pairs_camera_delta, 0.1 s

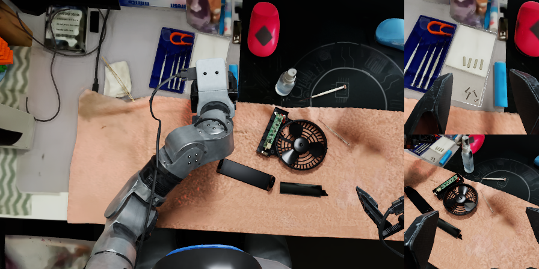R 284 69 780, -38 -61 70, 90 -41 12, 82. L 22 -105 932, 1 -64 77, 99 -8 -7, 50. Camera 980, 0 -17 -98

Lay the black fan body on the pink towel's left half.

R: position x=+0 y=+0 z=+0 | L: position x=+70 y=+45 z=-1 rotation rx=-2.9 ry=+0.6 rz=+14.6 grip=+1
